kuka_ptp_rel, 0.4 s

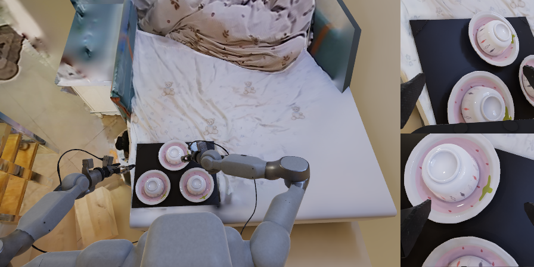R joints 7 54 -73 98 113 -18 39, 502 10 148, 39 32 -86, 39 -91 -16, 96. L joints 39 -1 28 -103 -97 20 15, 429 333 221, 47 -49 -74, -23 -87 43, 100. Camera 60 -20 1367, 43 -3 -90, -4 -100 1

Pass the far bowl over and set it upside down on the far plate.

R: PTP_REL {A1 -5.35, A2 -23.95, A3 5.09, A4 14.54, A5 -2.92, A6 4.20, A7 -10.86}
R: GRIP(100.0)
L: GRIP(100.0)
